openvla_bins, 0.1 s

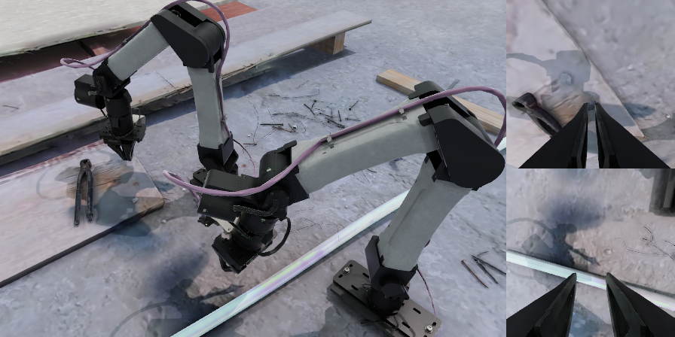R -36 171 753, -29 61 74, 65 -44 62, 40. L -334 -33 1063, -7 75 66, 99 10 -1, 9. Camera 713, 0 -77 -64

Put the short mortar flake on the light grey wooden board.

128 128 128 128 128 128 114 128 130 128 128 129 127 13
